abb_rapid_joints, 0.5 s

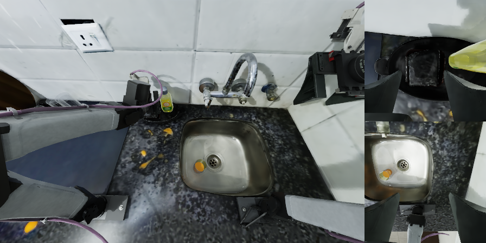R joints -11 87 110 -88 -4 -10, 274 -355 297, 43 0 -90, 0 -100 0, 87. L joints -26 98 54 3 -24 -20, 411 173 74, 80 6 -60, 8 -100 1, 75. Camera 53 2 543, 51 1 -86, 1 -100 0
T_ROB_R: MoveAbsJ [-10.9,86.7,110.5,-88.4,-4.3,-9.6], vmax, fine, tool0;
T_ROB_R: g_MoveTo 87.0;
T_ROB_L: MoveAbsJ [-25.9,98.1,54.1,2.8,-23.6,-19.9], vmax, fine, tool0;
T_ROB_L: g_MoveTo 75.0;

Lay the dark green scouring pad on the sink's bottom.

T_ROB_L: MoveAbsJ [-25.9,103.6,54.0,5.9,-22.9,-19.2], vmax, fine, tool0;
T_ROB_L: g_MoveTo 74.5;
